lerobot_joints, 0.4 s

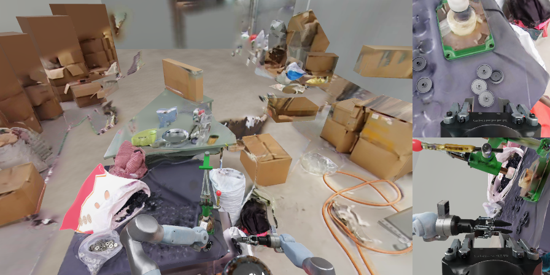R joints -6 55 -60 38 95 -33 -88, 522 -106 102, 3 100 6, 34 5 -94, 44. L joints -45 -63 107 -98 -141 16 -32, 522 93 26, 32 -12 -94, -35 -94 0, 44. Camera -151 98 1282, 84 -1 -55, -2 -100 0
{"right_j1.pos": -5.6, "right_j2.pos": 54.8, "right_j3.pos": -60.1, "right_j4.pos": 37.7, "right_j5.pos": 95.3, "right_j6.pos": -32.8, "right_j7.pos": -87.5, "right_grip.pos": 42, "left_j1.pos": -44.8, "left_j2.pos": -63.3, "left_j3.pos": 107.4, "left_j4.pos": -97.6, "left_j5.pos": -140.6, "left_j6.pos": 16.2, "left_j7.pos": -32.0, "left_grip.pos": 42}

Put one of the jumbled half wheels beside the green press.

{"right_j1.pos": -5.6, "right_j2.pos": 54.8, "right_j3.pos": -60.1, "right_j4.pos": 37.7, "right_j5.pos": 95.3, "right_j6.pos": -32.8, "right_j7.pos": -87.5, "right_grip.pos": 43, "left_j1.pos": -44.6, "left_j2.pos": -63.3, "left_j3.pos": 107.2, "left_j4.pos": -97.7, "left_j5.pos": -140.7, "left_j6.pos": 15.7, "left_j7.pos": -32.1, "left_grip.pos": 42}
